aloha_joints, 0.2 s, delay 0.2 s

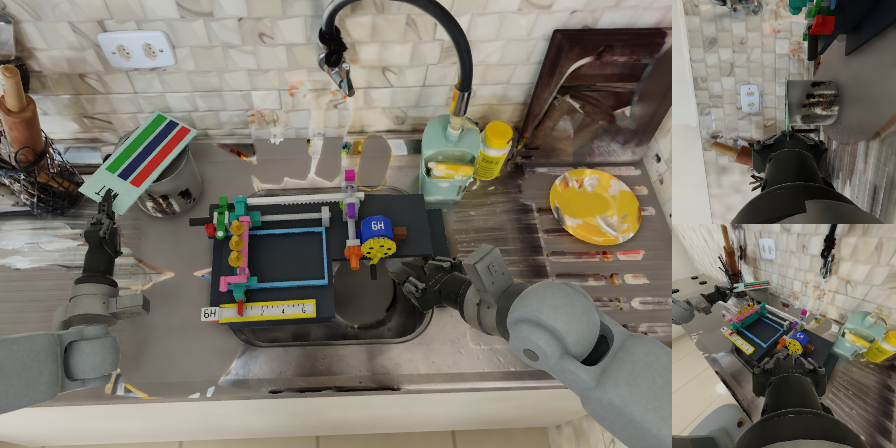R joints 43 9 -80 127 97 -41 7, 465 -177 176, 56 46 -68, 62 -78 -1, 25. L joints -37 -38 126 -104 -44 29 -67, 652 337 134, 100 4 1, 1 0 -100, 4. Camera 126 -62 952, 48 -2 -88, -4 -100 0
[-0.652, -0.664, 2.200, -1.815, -0.775, 0.499, -1.162, 0.04, 0.750, 0.165, -1.391, 2.211, 1.691, -0.724, 0.114, 0.25]

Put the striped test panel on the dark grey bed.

[-0.818, -0.611, 2.338, -1.859, -0.653, 0.423, -1.077, 0.00, 0.750, 0.165, -1.391, 2.211, 1.691, -0.724, 0.114, 0.25]
